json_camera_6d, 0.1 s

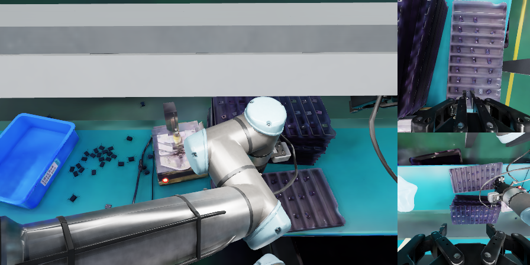R 318 -44 446, 1 15 99, -100 -1 1, 88. L 124 147 708, 0 59 81, 17 80 -58, 12. Camera 758, 0 -59 -81
{"right": {"position": [0.318, -0.044, 0.446], "rotation": [-0.009, 0.988, -0.151, -1.000, -0.007, 0.015], "gripper": 0.088}, "left": {"position": [0.124, 0.147, 0.708], "rotation": [0.985, -0.139, 0.101, 0.172, 0.796, -0.580], "gripper": 0.012}}

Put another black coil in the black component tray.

{"right": {"position": [0.318, -0.044, 0.446], "rotation": [-0.009, 0.988, -0.151, -1.000, -0.007, 0.015], "gripper": 0.088}, "left": {"position": [0.178, 0.171, 0.752], "rotation": [0.993, -0.097, 0.070, 0.120, 0.803, -0.585], "gripper": 0.000}}
